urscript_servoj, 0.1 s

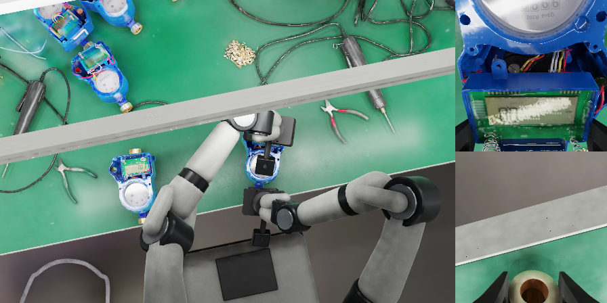R joints 60 167 63 -141 -1 26 -35, 317 -56 27, 26 6 -96, 24 96 12, 32. L joints -48 -5 -50 -61 -66 -62 -71, 463 -106 133, 9 -4 -100, 33 94 0, 70. Camera 241 40 1458, 14 -3 -99, -19 -98 0
servoj([1.0402, 2.9204, 1.1014, -2.4611, -0.0118, 0.4466, -0.6041]) # right
rq_move(165) # right
servoj([-0.8440, -0.0824, -0.8688, -1.0694, -1.1523, -1.0845, -1.2472]) # left
rq_move(55) # left

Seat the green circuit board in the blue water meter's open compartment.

servoj([1.0402, 2.9184, 1.0933, -2.4578, -0.0166, 0.4542, -0.6090]) # right
rq_move(202) # right
servoj([-0.8328, -0.0836, -0.8674, -1.0676, -1.1673, -1.0756, -1.2397]) # left
rq_move(94) # left
